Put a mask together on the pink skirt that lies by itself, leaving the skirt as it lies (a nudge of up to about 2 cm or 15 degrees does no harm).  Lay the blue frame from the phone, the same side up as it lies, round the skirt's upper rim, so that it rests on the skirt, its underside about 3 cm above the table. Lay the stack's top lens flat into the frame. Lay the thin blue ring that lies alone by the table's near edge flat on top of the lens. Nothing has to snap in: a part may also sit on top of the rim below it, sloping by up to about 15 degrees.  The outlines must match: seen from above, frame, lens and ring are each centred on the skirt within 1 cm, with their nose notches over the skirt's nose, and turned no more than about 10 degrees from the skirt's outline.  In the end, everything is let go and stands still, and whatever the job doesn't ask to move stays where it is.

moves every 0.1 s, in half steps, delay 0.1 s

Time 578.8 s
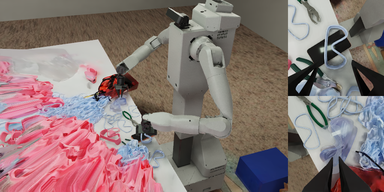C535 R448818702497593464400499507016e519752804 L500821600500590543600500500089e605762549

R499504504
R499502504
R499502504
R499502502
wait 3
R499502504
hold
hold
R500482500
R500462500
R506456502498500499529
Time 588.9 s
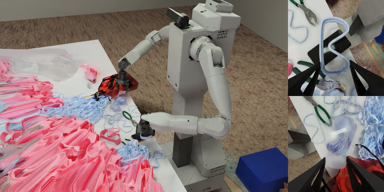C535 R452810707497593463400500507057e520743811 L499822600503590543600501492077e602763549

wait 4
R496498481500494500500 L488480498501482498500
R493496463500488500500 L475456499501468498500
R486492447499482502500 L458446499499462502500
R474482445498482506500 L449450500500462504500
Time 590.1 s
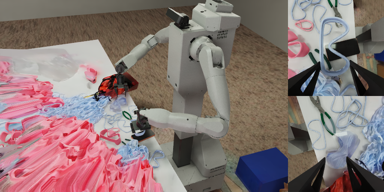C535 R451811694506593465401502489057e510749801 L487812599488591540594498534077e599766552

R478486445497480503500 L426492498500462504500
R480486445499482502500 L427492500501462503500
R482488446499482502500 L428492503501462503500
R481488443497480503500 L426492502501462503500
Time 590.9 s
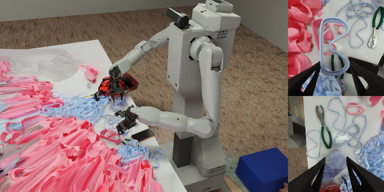C535 R446809675514593467407501464057e497755785 L461810595468591527566501575077e585779571

R491494473500488500500 L456510520505470498500e448574686
R491498473500488500500 L453512516505468498500e440562691
R494494472497490501500 L457508511504470500500e442548668
R494494476499492502500 L462512511504474500500e449536650
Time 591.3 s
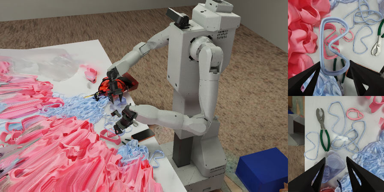C535 R445809670517593468409501458057e493756780 L456810595465591523557501582077e580788589

R494498483499494502500 L471518515505480498500e457526629
R496498483500494500500 L478522517505484498500e464518611
R496498483500494500500 L483522517504490500500e472512590
R494496483500492500500 L485516518504494501500
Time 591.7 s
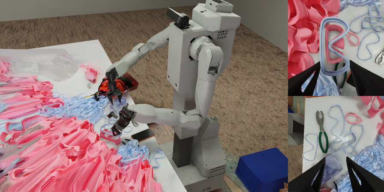C535 R444808667518593468411501454057e491757777 L452812595463591519547501588077e574792607

R494496483499492502500 L489512513504496501500
R495496485 L492508499500494500500e483500549
R499498491 L495504496e486500542
L494500511
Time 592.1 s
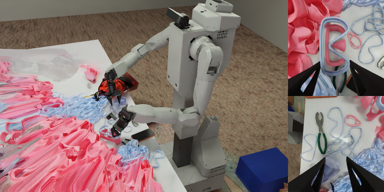C535 R443808664518593469413501451057e490757774 L450815595462591517543501590077e571793616

L497500520
hold
hold
hold
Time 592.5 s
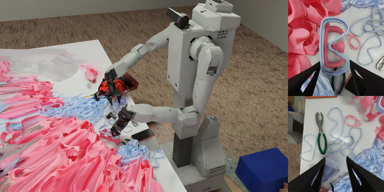C535 R443808664518593469413501451057e490757774 L450815597462591519543500590077e570793619

hold
L499504497
L497510497502504501500
L497514497
L498516495e489498528
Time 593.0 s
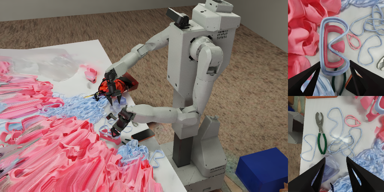C535 R443808664518593469413500451057e490757774 L450816596463591520545499589077e570793619

L498512495500502500500e488498532
L496506505
L497502514
L499500504
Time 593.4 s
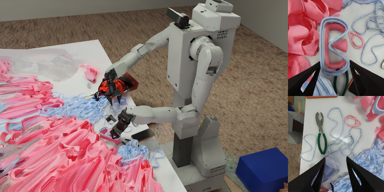C535 R443808664518593469413500451057e490757774 L450818595463591520545499589077e568792622

L499498504
L499498504
L499498504
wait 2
L499502504
L499504504
L499510504
L499514504
L501514503
L502508501e499500515
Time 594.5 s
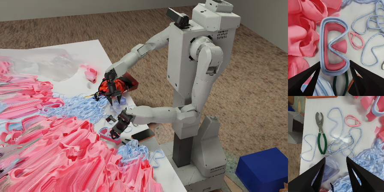C535 R443808664518593469413500451057e490757774 L449820596463591520546499589077e568792623

Le498500512
hold
hold
hold
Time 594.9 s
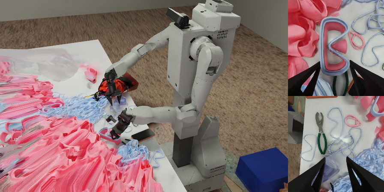C535 R443808664518593469413500451057e490757774 L449820596463591520546499589077e568792625

hold
L501506498
L501512498
L501516498
L500512500
L500506500
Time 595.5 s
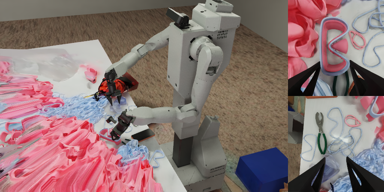C535 R443808664518593469413500451057e490757774 L449822596463591521546499589077e568792625

hold
hold
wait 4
R496500483500496500500 L500500500500498500514
R491502467500490500500 L500500500500498500514
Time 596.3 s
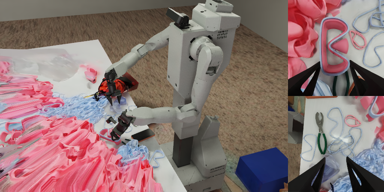C535 R443808664518593469413501450057e489757773 L449823596463590520546499589079e568792625

R486500446498486499500 L502500501500500500510
R487496439498486499500
R484496434497486501500 L500478500
R484498430497484501500 L501456498
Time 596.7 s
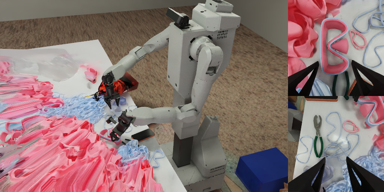C535 R441809655522593471418501443057e485759764 L450823596463590521546498589089e568792625

R484498423498482499500 L507438494
R483498421498480499500 L511432487
R487494439497486501500e469486441 L509450486
R487496439499486502500e469482441 L528462483
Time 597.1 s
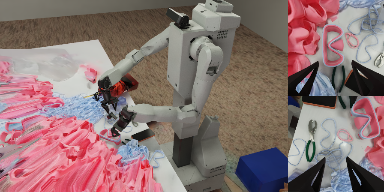C535 R439810642526593473426501433057e480759750 L451812596463590522546498589089e569792623

R481498437500484500500 L546466481e527506495
R476496439499486502500 L548472482e529506502
R487492433497486501500 L553484478
R493498435498484499500 L562486483
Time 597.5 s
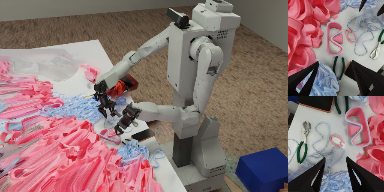C535 R436809631528593476433500425057e475756737 L459806592462590520545499589089e573793621

R487502437500484500500e478476428 L572488478
R489500434500484500500e477472425 L575488466
R481492431498484499500 L575488473e554506499
R480490430497484501500 L571488478e558504488
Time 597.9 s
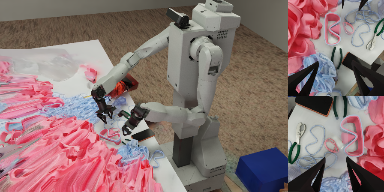C535 R434811620531593480443502418057e472753724 L471803588462590521545498589089e583795618

R489498438498486499500 L566488478
R497504452500488500500 L562492479
R495506464500492500500 L554492476e557496464
R495506473500494500500e495480464 L542494484
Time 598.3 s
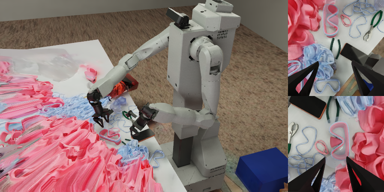C535 R431810609532593482451500413057e471749710 L483801584462590521546499589089e594795613

R494506481500496500500e493480474 L533494491
R495510485500496500500 L520498493
R492506488 L508498495
R498512489
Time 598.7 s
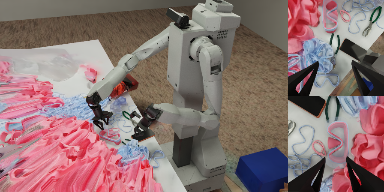C535 R431813606533593484454501411057e470747706 L489800582463590521546499589089e600795610

R501516492498498499500
R500518494
R500516494
R501514496500498500500e497492490
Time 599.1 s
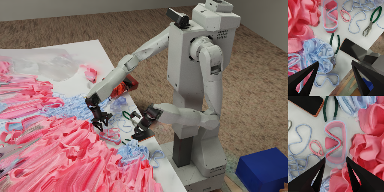C535 R430815605533593483455500411057e471747703 L489800582463591520546499589089e600794609

R501508496e495490496
hold
R495494496
R497494497
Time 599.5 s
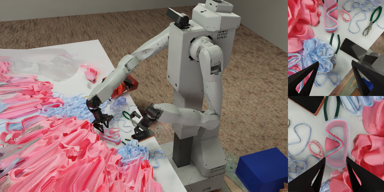C535 R431818605533593485456502410057e471747702 L489800582463591520545499589089e600794609

hold
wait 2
R498506499
R498512499
R499516502
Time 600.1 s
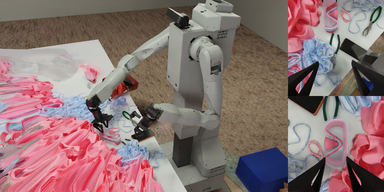C535 R430818605533593484456501410057e471746702 L489800582463591520545499589089e600794609

R500516500
R501510498
R501504498
hold
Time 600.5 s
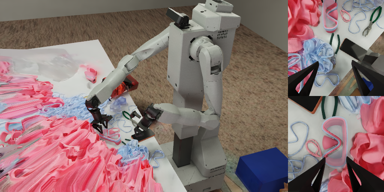C535 R429819604533593484455500411057e471746701 L489800582463591520545499589089e600794609

hold
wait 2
R505502504500502500500
R506502507500504500500
R507508505
